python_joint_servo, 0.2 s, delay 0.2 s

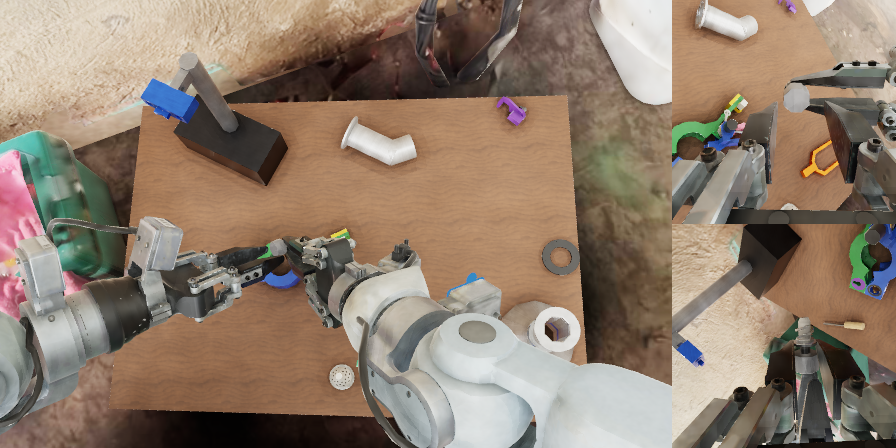R joints -57 20 -32 128 166 18 4, 302 -68 288, 49 61 -62, -77 -1 -63, 16. L joints 19 -34 75 -125 -85 -11 -24, 290 -45 298, 44 -72 -55, -45 -70 56, 31. Camera 147 -199 967, 26 11 -96, 3 -99 -11
right.servo_j([-0.992, 0.350, -0.557, 2.234, 2.901, 0.306, 0.068])
right.gripper.move(0.016)
left.servo_j([0.325, -0.597, 1.303, -2.184, -1.491, -0.188, -0.419])
left.gripper.move(0.031)

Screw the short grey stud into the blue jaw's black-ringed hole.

right.gripper.move(0.000)
left.servo_j([0.324, -0.625, 1.296, -2.158, -1.501, -0.189, -0.424])
left.gripper.move(0.030)
